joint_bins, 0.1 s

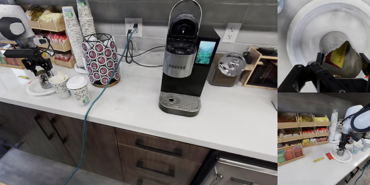R joints 19 24 -3 -117 2 143 -4, 574 170 80, -1 1 -100, -31 95 1, 68. Camera 78 -567 478, 76 24 -61, 29 -96 0

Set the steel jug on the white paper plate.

128 128 128 128 128 128 128 254
